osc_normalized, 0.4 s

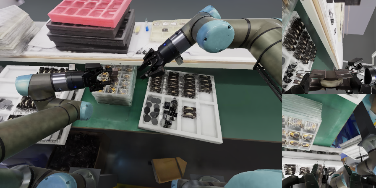R 444 24 333, -23 73 -64, -96 -27 4, 47. L 436 164 314, 39 -89 -24, 18 -19 97, 71. Camera 73 -2 753, 53 5 -85, 5 -100 -3

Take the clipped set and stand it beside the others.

[0.035, 0.142, 0.105, 0.196, 0.017, 0.043, -0.07, -0.013, -0.220, 0.034, -0.108, -0.155, -0.126, 0.30]
